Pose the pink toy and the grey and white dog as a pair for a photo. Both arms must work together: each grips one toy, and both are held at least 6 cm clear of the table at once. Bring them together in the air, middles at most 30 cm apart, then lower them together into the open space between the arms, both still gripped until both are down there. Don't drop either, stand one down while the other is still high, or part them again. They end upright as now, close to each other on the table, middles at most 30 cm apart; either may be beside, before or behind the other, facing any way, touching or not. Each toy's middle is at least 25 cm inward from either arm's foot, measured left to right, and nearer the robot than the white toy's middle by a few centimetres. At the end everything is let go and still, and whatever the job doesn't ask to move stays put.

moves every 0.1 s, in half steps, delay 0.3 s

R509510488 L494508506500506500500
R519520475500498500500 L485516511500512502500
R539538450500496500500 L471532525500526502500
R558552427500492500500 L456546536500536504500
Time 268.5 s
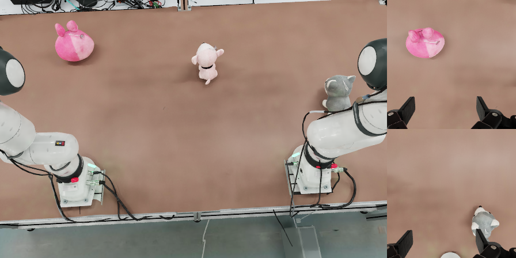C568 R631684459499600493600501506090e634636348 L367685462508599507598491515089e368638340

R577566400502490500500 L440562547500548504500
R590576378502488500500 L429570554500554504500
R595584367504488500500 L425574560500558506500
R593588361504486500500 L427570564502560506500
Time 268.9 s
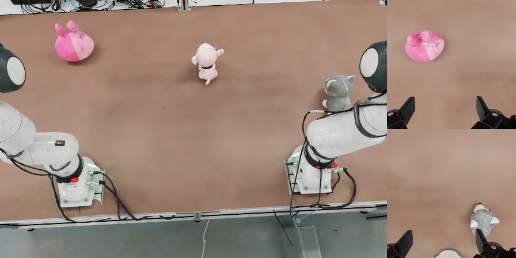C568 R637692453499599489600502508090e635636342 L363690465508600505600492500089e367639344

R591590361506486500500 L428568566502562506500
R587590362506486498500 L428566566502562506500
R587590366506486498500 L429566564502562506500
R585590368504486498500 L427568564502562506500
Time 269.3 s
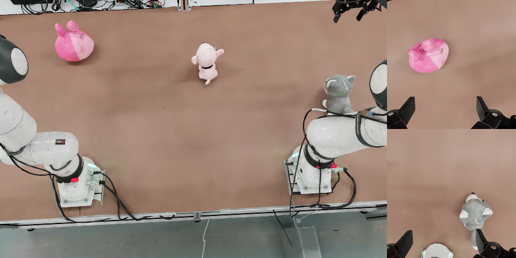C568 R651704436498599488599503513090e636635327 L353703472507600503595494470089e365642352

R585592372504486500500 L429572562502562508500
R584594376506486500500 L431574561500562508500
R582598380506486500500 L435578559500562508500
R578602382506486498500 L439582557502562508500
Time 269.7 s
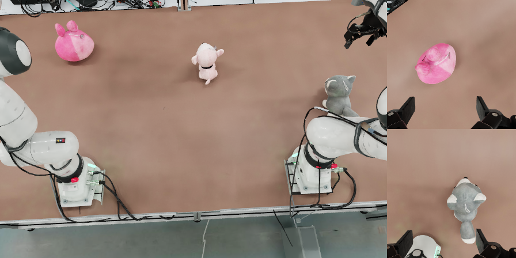C568 R664718417499599486598504518090e637638312 L343715479507600502581496442089e362647361

R568610389506484498500 L443586553502562508500
R561616397506484498500 L449590547502562508500
R546616416506486500500 L460584538502558508500
R534610432506488500500 L470576531502552506500
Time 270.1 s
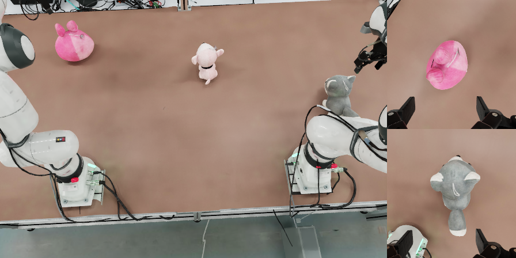C568 R678734400499599485597505524090e636641302 L335729486504600500560498420089e359653369

R518588455506490498500 L481556521502540506500
R511568473504490498500 L487540513500532504500
R507538486504492498500 L492520508500520504500
R508516494504494498500 L492506504500512504500
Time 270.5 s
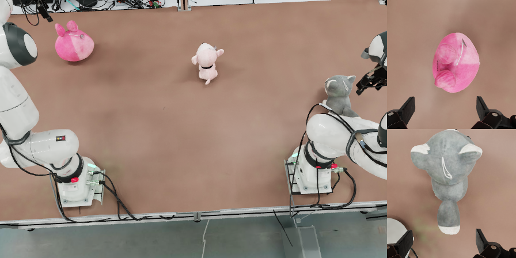C568 R683752388498599485596506528090e636643298 L330742490502600500537499407089e357658374

R512506497504496496500 L492498504502508502500
R514502497 L492494502502506502500
R514502497 L492496502502506502500
R512502495 L494496500
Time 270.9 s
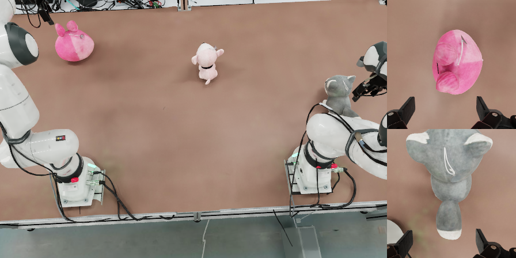C568 R683756387498599486595506530090e636643298 L330745491501600499531499405089e356660375

R508502494 L496496500
R504500496 L498496498
L498496498
hold
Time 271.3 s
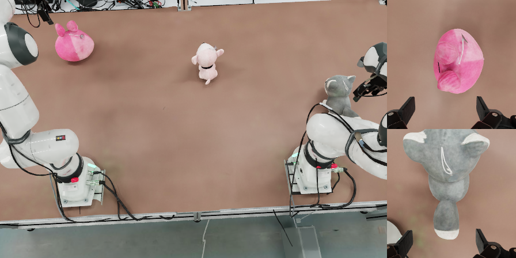C568 R684757387500599486595504531090e635643298 L329745491500600500529500404089e356660375

hold
hold
hold
hold
hold
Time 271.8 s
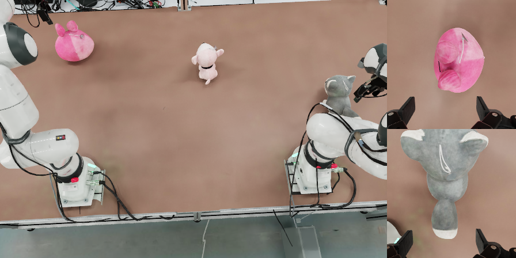C568 R685757387500599487595504532090e635643297 L329745492500600500528500404089e356660375

hold
hold
hold
hold
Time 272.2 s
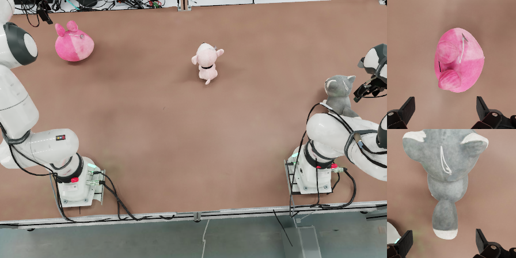C568 R684756387500599488595504532090e635644296 L329744492500600501528500404089e356659375

R498516498 L502514496
R496532496 L504524498498498500500
R494562492496500502500 L506546498500494500500
R495588490 L508562502500492500500
R497614486 L508582504500492500500
R501632484492502500500 L508596506500492500500
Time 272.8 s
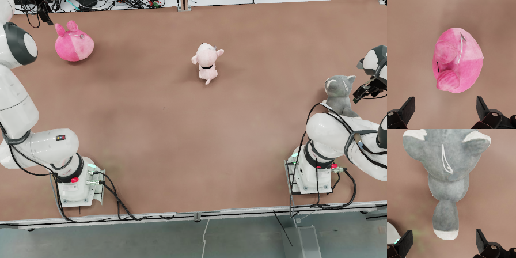C568 R683759386500599488595504532090e636643297 L329747491500600500528500404089e356659375

R505624482492502500500 L505590510500492500500
R511610481490504499500 L503582512500494502500
R515582485490504497500 L503560514500494502500
R519560489490504497500 L501544516
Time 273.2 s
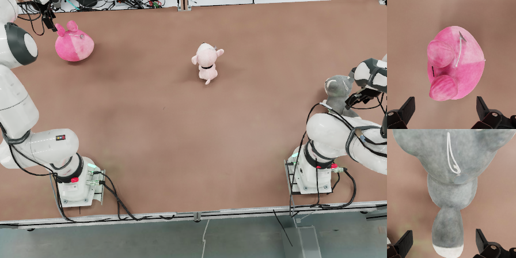C568 R681774385499600490594504534090e638641304 L330758489501600499530499404089e356660376

R516538493492504498500 L499526516502494502500
R514524495494504498500 L499516516
R514514499496504498500 L499512516
R514510501 L499510514
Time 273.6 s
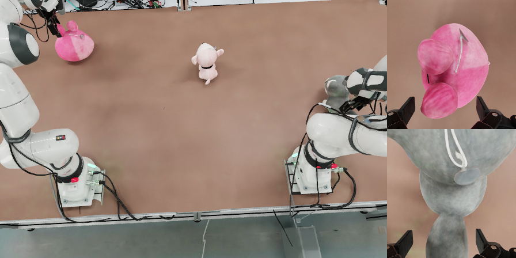C568 R681784383499599488594505533090e641637314 L331765489501600499530499405089e355662377

R514510501 L499510514
R512510499 L499510512
R512510499 L499510512
R512508499 L499506510
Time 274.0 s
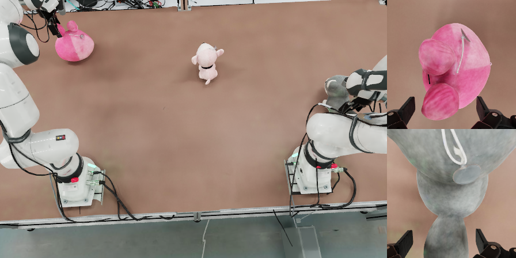C568 R681785383499599488594505533090e642637317 L330765490500600500531500405089e355662378

R510504501496502498460 L498502508500500500460
R508500502496502498460 L496498506500500500460
R504498502498500498460 L494496504500500500460
R500498504500500500460 L496496500498500500460
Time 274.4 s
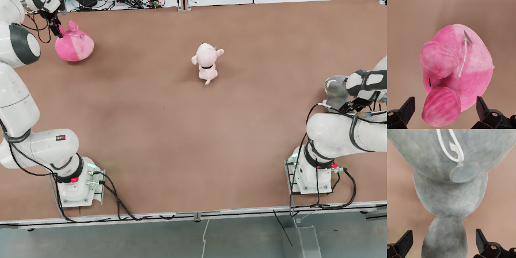C568 R682786382499599487594505532089e642637318 L331767491500600500532500405087e356663378

R496498504500500500460 L496498498498500500460
R494498504500500500460 L498498496498500500460
R494498502500500500460 L500498496498500500460
R494498502500498500460 L502498496498500500460
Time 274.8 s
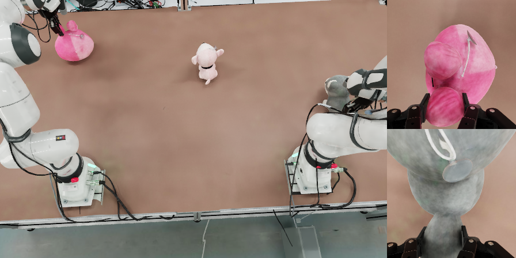C568 R684786382500599486595505532051e643636320 L330766492500600500532500405050e355664379

R494498500 L502498496
R496498500
R496498500
R496498498
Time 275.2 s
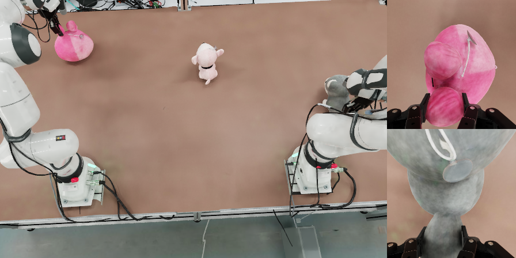C568 R683786383500599486595505532051e643636320 L330766491500600500532500405050e355664379

R496498498
R496498498
R496498498
R496498496
R496498496
R496500496
R498498496
R498498498
R498498498
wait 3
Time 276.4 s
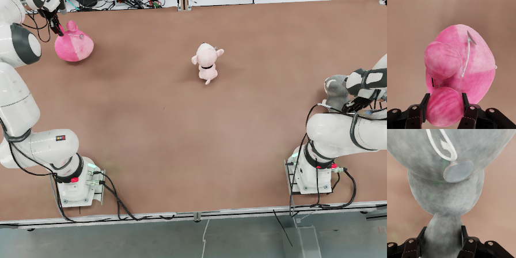C568 R683786383500599485594505532051e643636320 L330766491500600499532500405050e356664379

hold
hold
R500480500 L500480500
R500462500 L500462500
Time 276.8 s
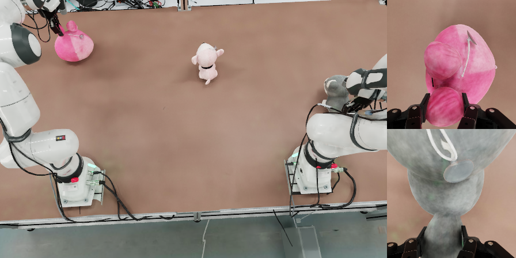C568 R683786382500599485594505532051e642637319 L330766491500600499532500405050e356664379

R498422506 L504422496
R495388512 L508390492
R466370538504506498490 L541374472
R435366563506508500460 L574370456
R389402586508510502460 L616408432
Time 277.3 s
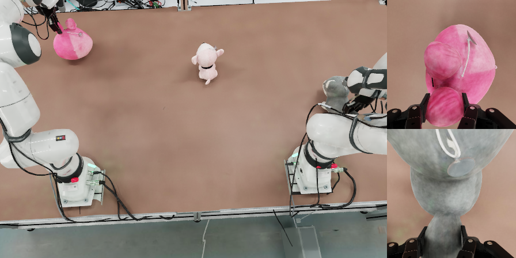C568 R682779381500598483594506533048e640638311 L330759492500600499532499405050e356662377

R359438599506508502460 L643446413500502500490
R339472598502506504490 L658484396
R333492594498506504490 L660502388
R331500583496506506490 L656508388
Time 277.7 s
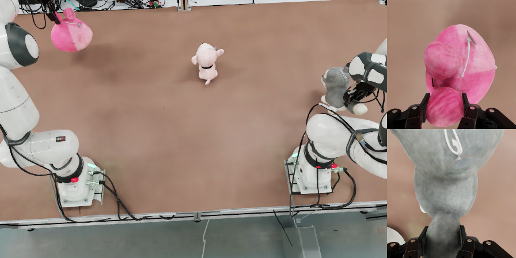C568 R670763390501599486596503529048e637643299 L343742487500600500532500405050e361654370

R332502577496508506490 L650506388
R334504572496508504490 L648504387
R332506567496508504490 L646500389506502502490
R329506557496508504490 L646500389506504502490
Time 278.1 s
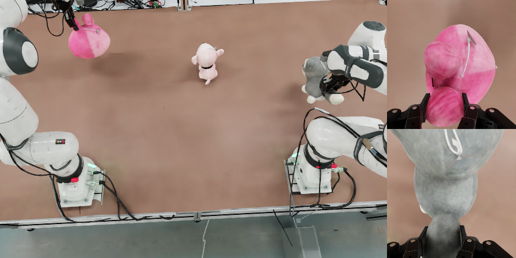C568 R645761399501599487596503527048e640642301 L369742474501600497532497405050e368646359

R323508547496508506490 L646500391506504502490
R322508533496508506490 L646500393506502502490
R319508521496508506490 L648500395506500502490
R317508507496506506490 L647500397506500500490
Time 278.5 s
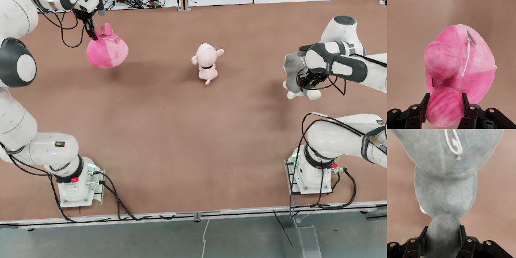C568 R622761404501599487597502523048e641639307 L393742460501600497531497405050e373641348

R314508494496506506490 L647500399
R311510480496508506490 L647500401
R309510468496508508490 L647500401
R308510452494508508490 L647500403504500498490
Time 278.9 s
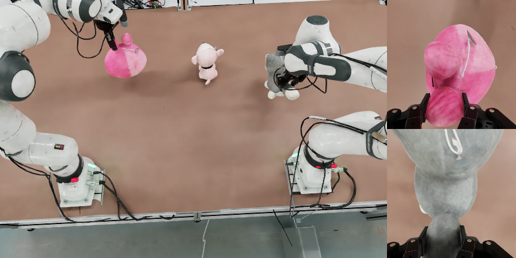C568 R599760402501599487598502521048e639638313 L417742446499600497530498405050e376639341

R307510440494508508490 L647500403
R308510426494508508490 L645500407
R308512416494508508490 L643500409
R326512415492506508490 L628502424504502496490
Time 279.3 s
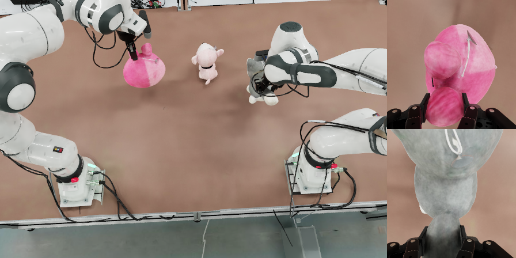C568 R576760393501599488599501517048e637637316 L441742432499600498530498405050e380638336

R342512416490506507490 L615502438
R369512433490506507490 L588504460
R390512450489506509490 L567508477
R415512470489504509490 L542510494
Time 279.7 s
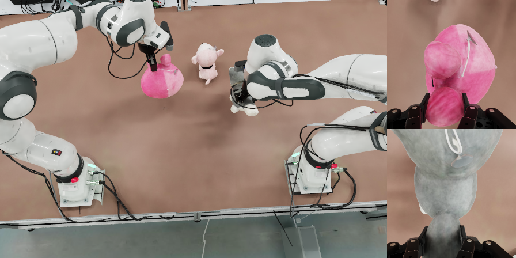C568 R555760380501599489599501515048e634636318 L461741418499600499529499404050e383638335

R435512483489504509490 L526510505
R444510489490502507490 L516510509
R448510491490502507490 L512508509
R448508491490502507490 L510508509
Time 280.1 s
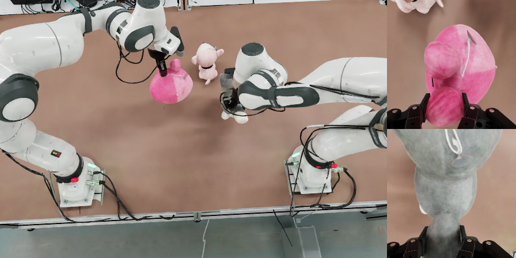C568 R548760375500599489599501513048e632636319 L468741414500600499529499404050e384638335

R450508491490502507490 L510506509
R456512492490502507490 L510506507
R470516490492500504490 L508506504
R486516493494500500490 L504504504
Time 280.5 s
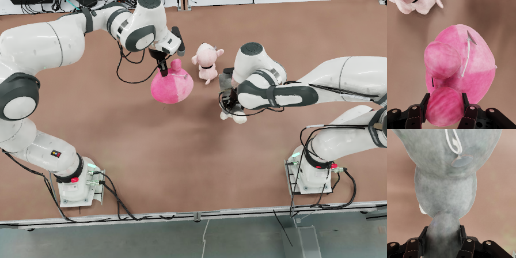C568 R545760375498599488599503512048e631636321 L468741414500600499529499404050e385638336

R498512496
R502506498 L496498504
R506498500 L496498502
R506494500
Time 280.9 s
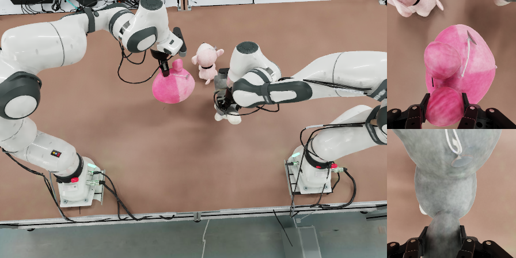C568 R541762374497599485599505512047e629635325 L470742415500600500529500404050e385639337

R506494500
R506494500
R506494500
R506494500
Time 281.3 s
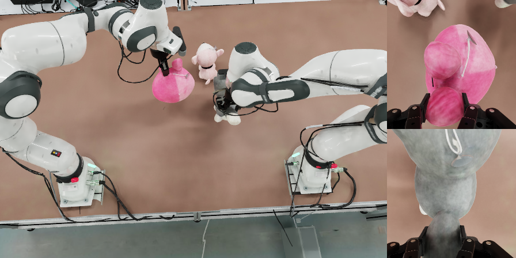C568 R541762374497599484599505512047e628635326 L469742415500600500529500404050e385639337

R506494500
R506494500
R508496498
R508500498
R508502496
R508504496
R508504496
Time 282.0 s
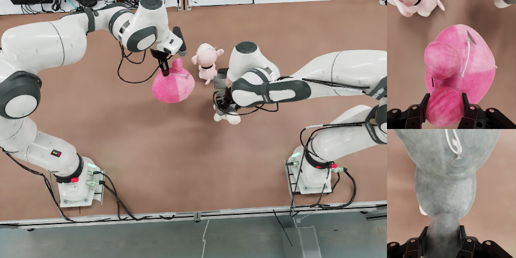C568 R540761374496599485599505512047e628635325 L469742415500600500529500404050e385639337

R506502498
hold
hold
hold
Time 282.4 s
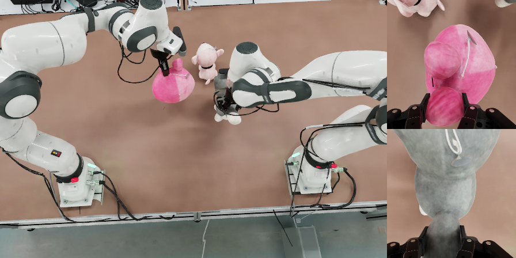C568 R541762374497599485599505512047e629635325 L469742415500600500529500404050e385639337

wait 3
R500500502510498499490
R500500502522498497490
R500504504538498494490 L498502498
R502508508553498491490 L498504498
R504520508553498491490 L498518498
R505528510546498492490 L498530500500500502490
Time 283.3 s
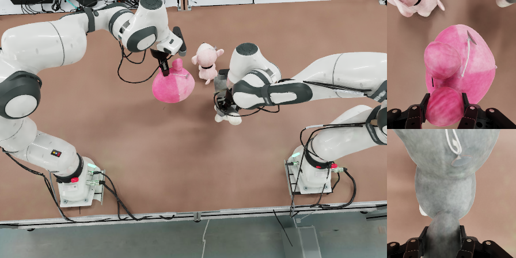C568 R541761374498600490599503513047e629636322 L469742415500600500529500404050e385639337

R505550516532498496490 L500556500
R503568522520498499490 L504578502
R499582522510498501490 L510598505
R491594516 L514608505
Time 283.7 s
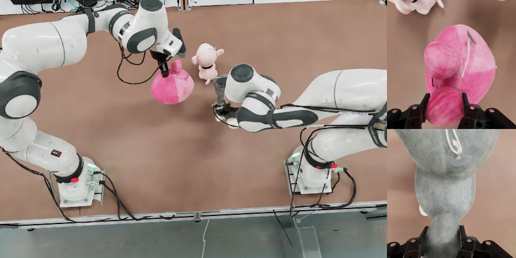C568 R542765372503599513599495513047e629637317 L468745414499600500528500404050e385639337

R484590507 L516600507
R476584499494498502490 L518588507
R472566495494498504490 L518566507
R472550493494498504490 L516548507
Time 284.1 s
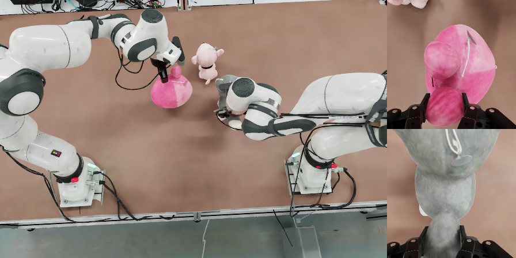C568 R545775375504598520599493513047e625637320 L467757414499600500527501404050e386640340

R470534492494498506490 L514532509
R470522494496498506490 L514522509
R470514496498498506490 L514516507
R470512496 L514516507
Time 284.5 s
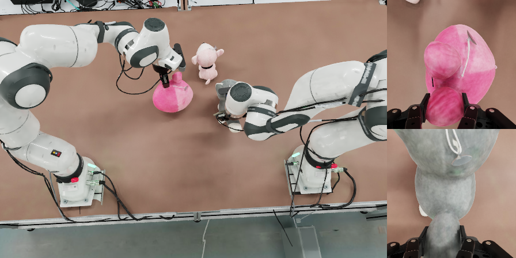C568 R545782375505598518599492513047e620636327 L468764414499600499527500404050e388642345

R470512494 L514516507
R470512494 L514516507
R472512495496498504490 L512514505
R476512495 L510512503
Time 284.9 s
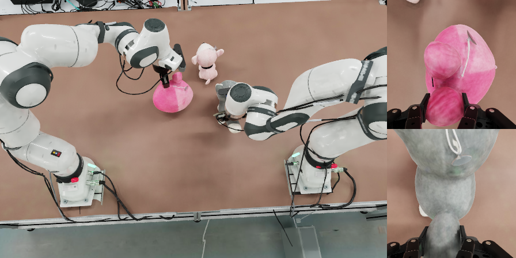C568 R545783375505598518599492513047e619636329 L468765414499600500527500404050e388642345

R480508495 L508506502
R486506497 L506500504
R492502498 L504500502
hold
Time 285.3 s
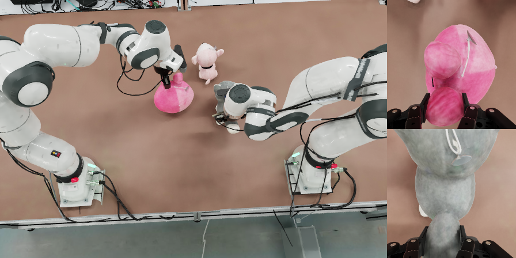C568 R543784375503598518599494514047e618636331 L469767414499600500529500404050e389642346

R504500496
R506500498
R506500498
R506500498
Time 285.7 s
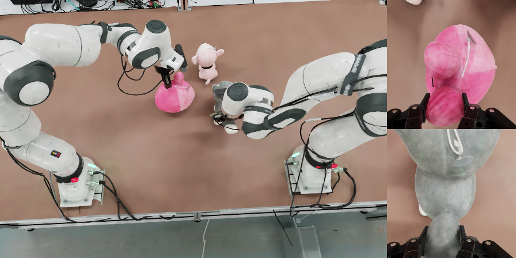C568 R541784375503599516599495514047e617637334 L469767415500600500529500404050e389643347

R506500498
R506500500
R506500500
R506500500
R506500500
R506500500502500500540 L498498500498500500539
R506500500502500500540 L498498500498500500539
R506500500502500500540 L498498500498500500539
R504498500502500500535 L500498500500500500530
R500496502502500500523 L500500500500500500517
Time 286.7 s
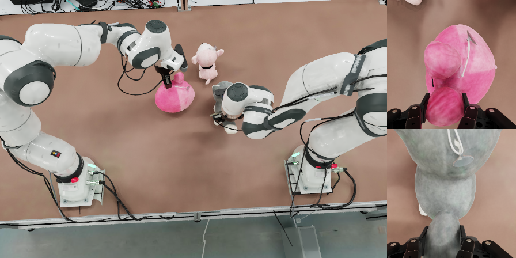C568 R541784374503599516599495514055e617637334 L469767415499600500529500404059e389643347

R498494502502500502511
R498494502
R498494502
R498494502
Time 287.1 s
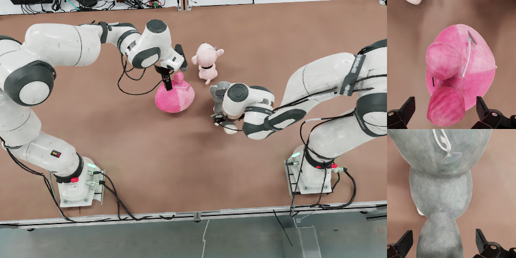C568 R542785374504599516599494514089e617637334 L469767415499600500529500404088e389643347

R500496502
hold
hold
hold
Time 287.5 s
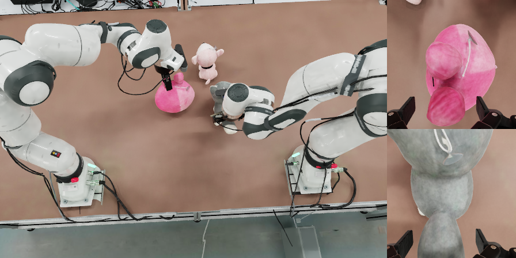C568 R541784375503599517599495514089e617637333 L469767415499600500529500404088e389643347

R500486496 L500488500
R500472494 L500476500
R499444490 L500452500
R503420490 L500428498
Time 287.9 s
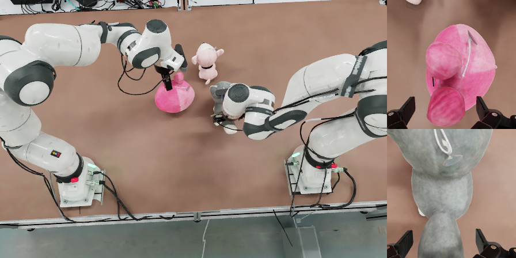C568 R542784375503598517599495514089e618636331 L469767415499600500529500404088e389643347

R505392486 L498402496
R501370484 L499382490
R499370482 L497380486
R497378480498494498500 L497388484
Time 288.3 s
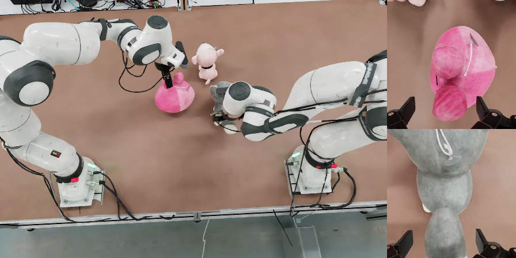C568 R541776373502599517599496512089e623637323 L470761416498600499530500405088e389642345

R497408482496494498500 L497414482
R499434484492496496500 L497436484
R499466488490496495500 L499464484
R497486490488496495500 L499480484496504496500
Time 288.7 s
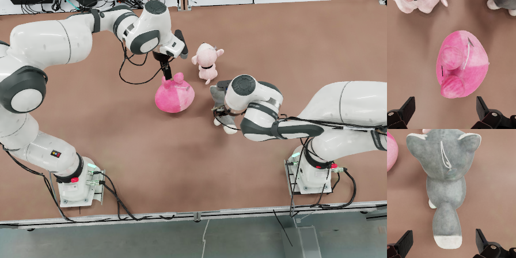C568 R541758371502598521599496512089e634638310 L470745417498600500530501405088e387640340

R494496492488494495500 L499488484496504496500
R494500492486494495500 L499490484
R494500492486494495500 L499490486
R494500492486496495500 L499490486
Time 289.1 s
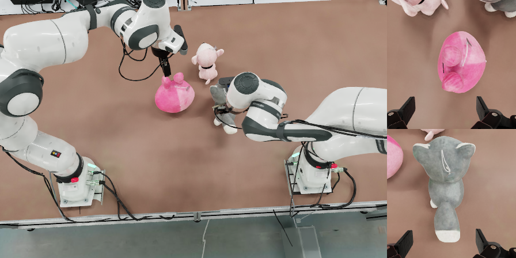C568 R541753370502597523599496511089e638640306 L470742417498600500530501405088e386639338

R492500494490496497500 L497490490
R490502495492498498500 L494490492
R492506498494498498500 L492494494
R494508498 L494498496
